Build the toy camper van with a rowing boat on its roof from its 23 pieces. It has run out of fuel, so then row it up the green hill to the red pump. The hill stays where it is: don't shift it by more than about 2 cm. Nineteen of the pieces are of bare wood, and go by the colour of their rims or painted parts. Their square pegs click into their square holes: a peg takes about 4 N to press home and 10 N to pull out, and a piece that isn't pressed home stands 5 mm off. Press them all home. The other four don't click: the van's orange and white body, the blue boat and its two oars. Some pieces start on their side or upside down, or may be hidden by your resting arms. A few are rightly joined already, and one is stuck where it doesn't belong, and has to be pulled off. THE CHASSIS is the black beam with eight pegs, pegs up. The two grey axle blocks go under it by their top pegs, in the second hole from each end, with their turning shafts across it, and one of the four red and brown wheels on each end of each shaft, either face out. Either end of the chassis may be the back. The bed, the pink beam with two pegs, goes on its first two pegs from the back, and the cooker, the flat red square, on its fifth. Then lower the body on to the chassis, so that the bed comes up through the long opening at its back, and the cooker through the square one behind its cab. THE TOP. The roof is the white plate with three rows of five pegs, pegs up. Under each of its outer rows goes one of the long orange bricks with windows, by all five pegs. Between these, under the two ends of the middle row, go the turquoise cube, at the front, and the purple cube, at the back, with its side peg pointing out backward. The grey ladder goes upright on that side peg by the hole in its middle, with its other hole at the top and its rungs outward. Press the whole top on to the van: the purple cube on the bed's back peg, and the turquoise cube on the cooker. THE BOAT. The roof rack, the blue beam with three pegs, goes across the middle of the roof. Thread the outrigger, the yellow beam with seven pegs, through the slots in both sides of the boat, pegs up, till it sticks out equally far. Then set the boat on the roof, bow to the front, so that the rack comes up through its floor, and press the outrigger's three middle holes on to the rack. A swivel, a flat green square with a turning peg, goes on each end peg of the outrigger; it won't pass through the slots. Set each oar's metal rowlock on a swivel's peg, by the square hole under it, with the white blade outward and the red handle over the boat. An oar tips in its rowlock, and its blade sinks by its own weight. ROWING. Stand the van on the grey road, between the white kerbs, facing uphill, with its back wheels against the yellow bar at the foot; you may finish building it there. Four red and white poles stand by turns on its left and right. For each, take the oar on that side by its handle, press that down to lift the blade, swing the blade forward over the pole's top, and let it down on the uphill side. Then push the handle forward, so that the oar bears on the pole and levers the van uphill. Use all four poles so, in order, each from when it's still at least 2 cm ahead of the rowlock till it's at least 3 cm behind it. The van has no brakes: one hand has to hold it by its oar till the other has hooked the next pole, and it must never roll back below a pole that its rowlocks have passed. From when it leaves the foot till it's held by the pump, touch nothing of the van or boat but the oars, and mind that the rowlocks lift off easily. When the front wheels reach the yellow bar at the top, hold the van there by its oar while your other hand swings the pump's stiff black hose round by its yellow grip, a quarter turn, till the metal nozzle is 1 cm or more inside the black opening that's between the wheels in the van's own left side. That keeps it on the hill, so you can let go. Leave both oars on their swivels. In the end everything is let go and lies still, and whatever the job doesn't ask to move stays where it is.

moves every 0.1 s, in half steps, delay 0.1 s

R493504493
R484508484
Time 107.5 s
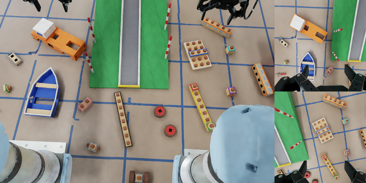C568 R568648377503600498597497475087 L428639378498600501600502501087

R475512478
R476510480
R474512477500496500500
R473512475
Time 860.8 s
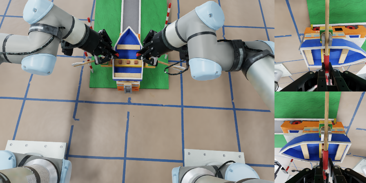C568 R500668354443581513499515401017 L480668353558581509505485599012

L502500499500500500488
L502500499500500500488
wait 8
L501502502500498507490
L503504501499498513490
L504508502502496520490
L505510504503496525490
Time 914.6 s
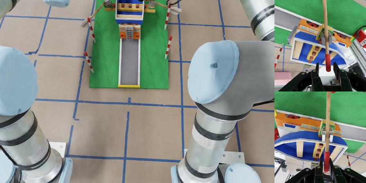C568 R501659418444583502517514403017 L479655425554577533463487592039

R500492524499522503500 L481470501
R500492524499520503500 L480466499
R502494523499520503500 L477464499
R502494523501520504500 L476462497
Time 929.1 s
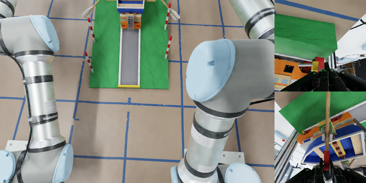C568 R503656441450578539452512413017 L453695483579559516480500598000

L501496460
L499496457
L498494455
L497494453
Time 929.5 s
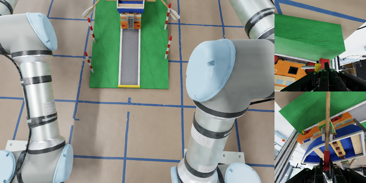C568 R503656441450578539452512413017 L453696479579559516480500598000

L496494456
L501494456
L505494455
L508494455
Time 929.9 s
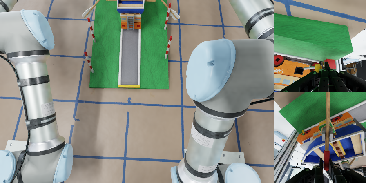C568 R503656441450578539452512413017 L454696473579559516480500598000

L509494460
L513494459
L517494459
L522494458
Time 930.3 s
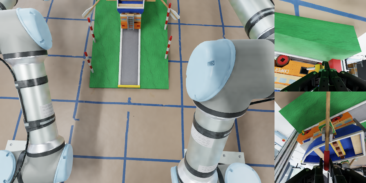C568 R503656441450578539452512413017 L455696468579559516480500598000

L523494462
L525494463
L529494465
L530494467
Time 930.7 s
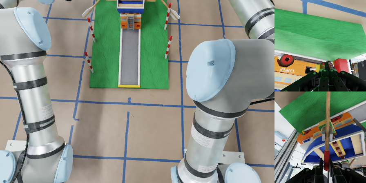C568 R503656441450578539452512413017 L457696464579559516480500598000

L530494469
L531494474
L530494477
L528494481
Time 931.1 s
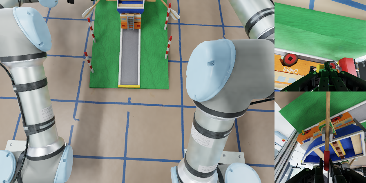C568 R503656441450578539452512413017 L461696460579559516480500598000

L525494483
L524494486
L524494488
L522494490
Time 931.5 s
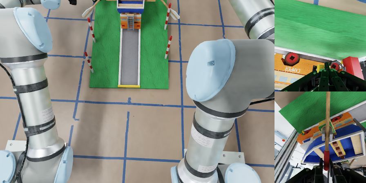C568 R503656441450578539452512413017 L464696458579559516480500598000

L519494492
L517494493
L515494494
L515494494
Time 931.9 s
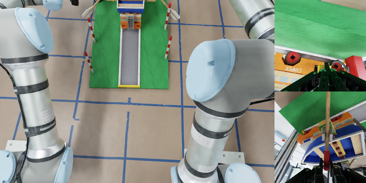C568 R503656441450578539452512413017 L466696457579559516480500598000

L514494495
L512494496
L512494496
L510494498
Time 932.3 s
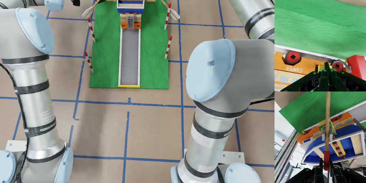C568 R503656441450578539452512413017 L468696456579559516480500598000

L510494498
L509494499
L509494499
L509494499
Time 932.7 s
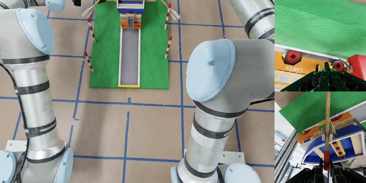C568 R503656441450578539452512413017 L469696456579559516480500598000

L508494497
L508494497
L508496497
L509494499
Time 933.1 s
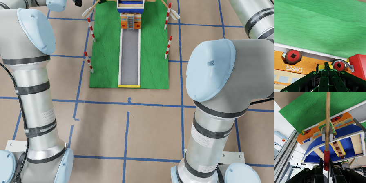C568 R503656441450578539452512413017 L470696456579559516480500598000

L509494499
L509494499
L509494499
L508494497
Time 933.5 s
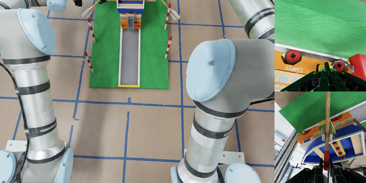C568 R503656441450578539452512413017 L470696456579559516480500598000

L508494497
L508494497
L508494497
L508494497
L508494497
L508494497
L508494497
L508494497
L508494497
L508494497
L508494497
L497488495
L487484495
L484482494
L477476494
L468474496
